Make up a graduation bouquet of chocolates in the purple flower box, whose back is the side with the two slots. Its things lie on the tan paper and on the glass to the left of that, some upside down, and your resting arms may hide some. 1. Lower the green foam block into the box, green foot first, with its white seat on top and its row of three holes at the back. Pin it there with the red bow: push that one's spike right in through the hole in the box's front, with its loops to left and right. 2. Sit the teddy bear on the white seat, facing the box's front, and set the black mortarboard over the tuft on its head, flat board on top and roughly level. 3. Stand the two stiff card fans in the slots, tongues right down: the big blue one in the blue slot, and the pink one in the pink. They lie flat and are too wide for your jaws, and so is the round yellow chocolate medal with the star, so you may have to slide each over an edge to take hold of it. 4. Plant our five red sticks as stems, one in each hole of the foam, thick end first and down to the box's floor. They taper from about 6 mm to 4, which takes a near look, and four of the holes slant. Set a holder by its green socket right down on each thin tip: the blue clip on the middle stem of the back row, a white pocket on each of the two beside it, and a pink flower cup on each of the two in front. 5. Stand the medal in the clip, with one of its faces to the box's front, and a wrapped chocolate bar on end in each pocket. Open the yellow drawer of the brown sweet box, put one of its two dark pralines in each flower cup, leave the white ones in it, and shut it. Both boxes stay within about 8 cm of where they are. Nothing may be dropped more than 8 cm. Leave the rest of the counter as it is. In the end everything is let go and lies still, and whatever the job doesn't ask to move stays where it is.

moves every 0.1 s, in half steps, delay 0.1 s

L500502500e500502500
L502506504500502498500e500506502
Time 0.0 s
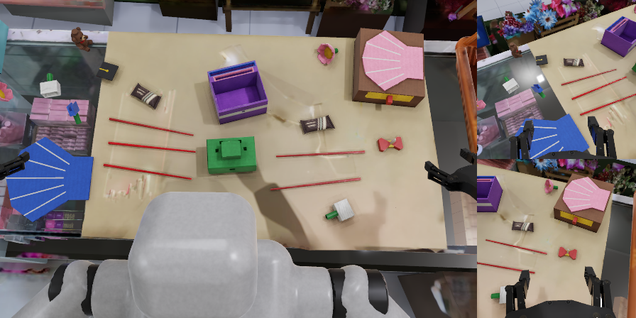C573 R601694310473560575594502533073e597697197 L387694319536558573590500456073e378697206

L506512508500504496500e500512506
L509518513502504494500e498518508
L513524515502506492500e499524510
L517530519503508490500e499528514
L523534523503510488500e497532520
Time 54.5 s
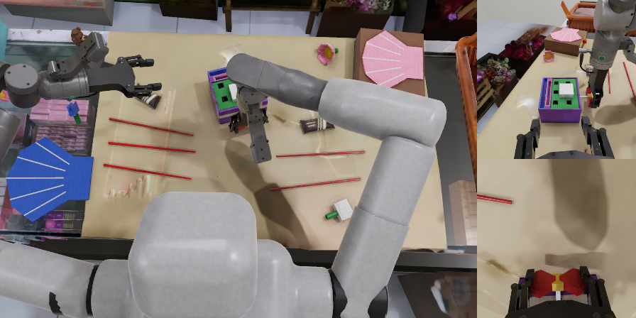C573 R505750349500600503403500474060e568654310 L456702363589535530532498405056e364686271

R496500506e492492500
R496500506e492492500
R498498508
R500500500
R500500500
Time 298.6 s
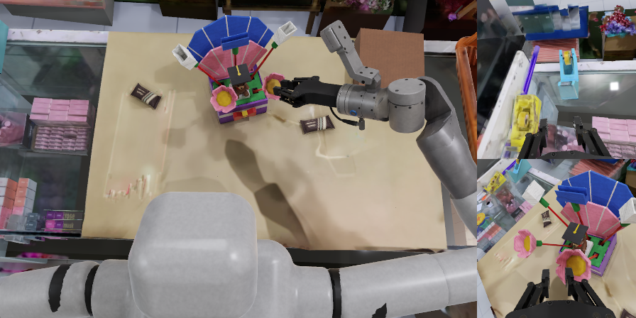C573 R520692349424550541561535571021e617678259 L330707366479553582598517514035e365706244

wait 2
L502512496498502498500e500502496
L505544484492504496500e503504482
L506588466484508491500e506504466
L507622442479512487500e509502450
L504638418475514485500e509496438
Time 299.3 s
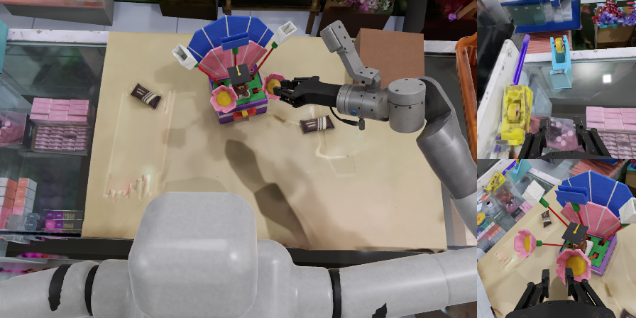C573 R520692349424550541561535571021e617678259 L332721361488560579599512506035e366706239

L503638398471514486500e512488433
L502624386471512486500e512480435
L500600388473510489500e511476443
L497574404476506491500e508476454
L497542438486504495500e505482472
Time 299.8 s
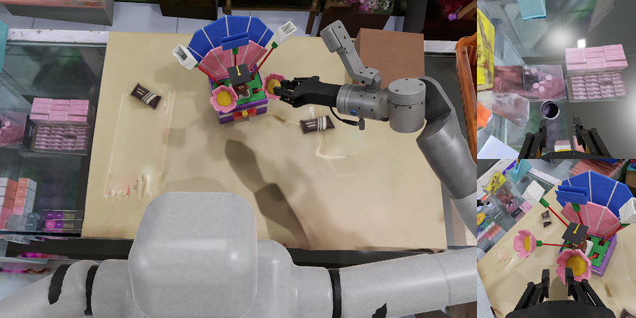C573 R520692349424550541561535571021e617678259 L333748336504577564600501494035e368703226

L498518472494502500500e503492488
L498506492
hold
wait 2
L502512500
L502524500
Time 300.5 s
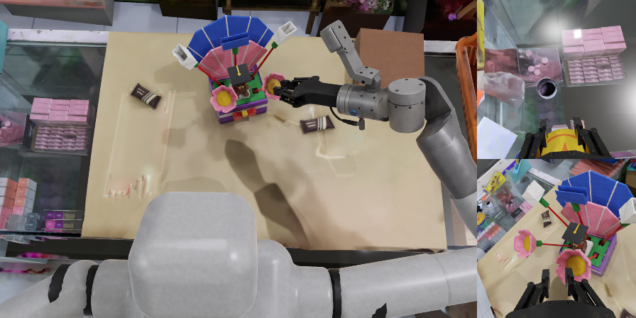C573 R520692349424550541561535571021e617678259 L333752333504578562600501492035e369702223

L502524500
L502524500
L502524500
L500522500
L500518500
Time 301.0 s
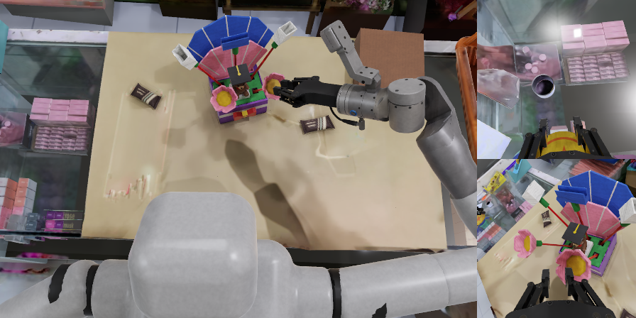C573 R520692349424550541561535571021e617678259 L333757333504579562600500492035e370703223

L500510496
L501504490
L499502480
L499500474
L498500470
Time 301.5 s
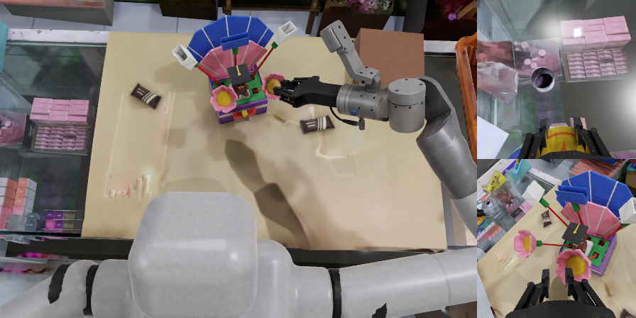C573 R520692349424550541561535571021e617678259 L333758329504579562600500493035e371703220

L498500470
L498500470
L500500472
L500500470
L500500470
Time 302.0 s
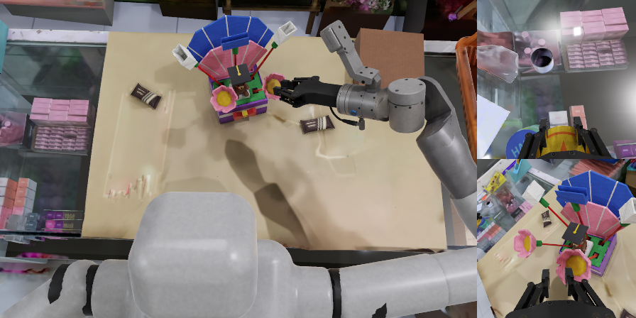C573 R520692349424550541561535571021e617678259 L333758322504578562600500493035e373703215

L498500470
L498500472
L498500470
L500500470
L498502470
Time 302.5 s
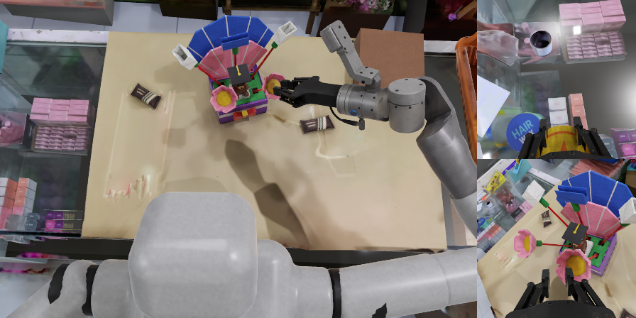C573 R520692349424550541561535571021e617678259 L332758315504578562600500493035e376703210

L498502472
L498500472
L500500470
L500500468
L500500470
